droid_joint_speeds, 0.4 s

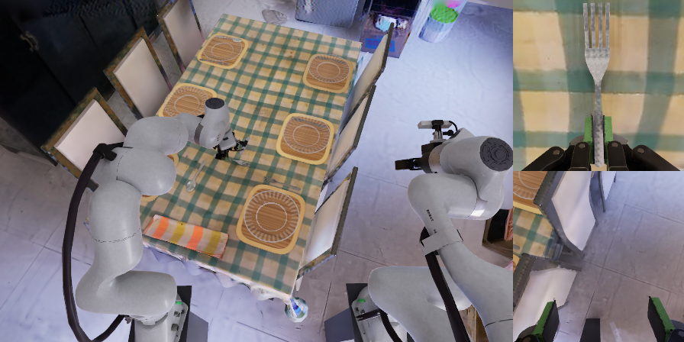R joints -2 -63 -8 -160 -5 125 -7, 350 -440 400, 48 0 -88, 3 -100 2, 88. L joints -3 38 -17 -102 14 137 83, 619 178 49, -2 -2 -100, -95 32 1, 11. Camera -150 35 1225, 51 0 -86, -1 -100 -1

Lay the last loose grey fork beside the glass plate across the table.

[0.00, 0.00, 0.00, 0.00, 0.00, 0.00, 0.00, 0.00, 0.23, -0.28, -0.02, -0.36, -0.06, 0.09, 0.23, 1.00]
